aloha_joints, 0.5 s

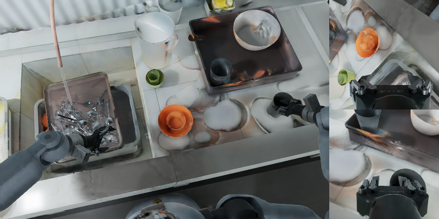R joints -125 19 85 80 38 -26 -49, 386 -682 177, 61 9 -79, 28 -95 11, 48. L joints 118 27 -69 -120 -20 -4 38, 408 106 247, 19 -54 -82, -62 59 -53, 90. Camera 75 -30 1253, 37 -10 -92, -27 -96 0
[2.055, 0.474, -1.203, -2.099, -0.346, -0.075, 0.667, 0.89, -2.182, 0.335, 1.476, 1.389, 0.667, -0.460, -0.852, 0.47]

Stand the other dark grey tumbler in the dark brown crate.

[2.036, 0.436, -1.188, -2.096, -0.327, -0.100, 0.691, 0.89, -2.241, 0.346, 1.515, 1.378, 0.692, -0.438, -0.848, 0.47]
